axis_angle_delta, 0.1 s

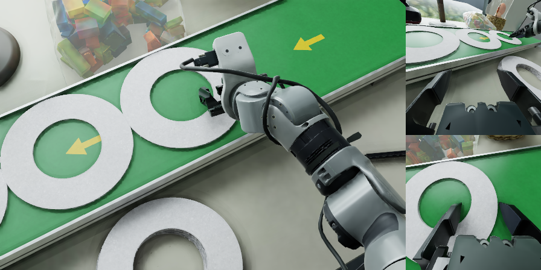R 445 -228 48, 73 -13 -67, -17 -98 0, 66. L 305 164 51, 80 -53 -28, -50 -85 19, 83. Camera 64 26 673, 44 -25 -86, -49 -87 0

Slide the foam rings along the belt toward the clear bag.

right position: 0.5 3.8 0.2; rotation: 0.03 -0.18 0.98 3.9; gripper: 6.7
left position: 0.0 0.0 0.0; gripper: 8.3
